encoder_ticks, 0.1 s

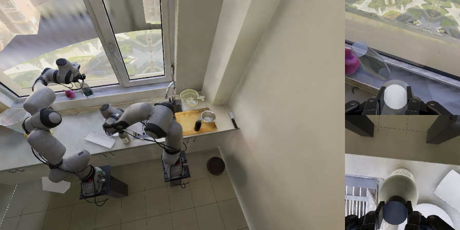R joints 61 -1 -5 -131 -1 129 -130, 285 68 213, -1 -2 -100, -10 99 -2, 37. L joints 33 30 -41 -78 35 125 -34, 798 400 400, 45 15 -88, 32 -95 1, 35. Camera -376 -274 1322, 56 -10 -82, -18 -98 0
2746,2036,1988,558,2042,3512,566,37,2418,2385,1577,1162,2441,3465,1661,35

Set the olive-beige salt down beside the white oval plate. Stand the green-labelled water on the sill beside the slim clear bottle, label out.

2747,2043,1991,572,2042,3519,564,0,2364,2428,1590,1266,2476,3446,1668,0
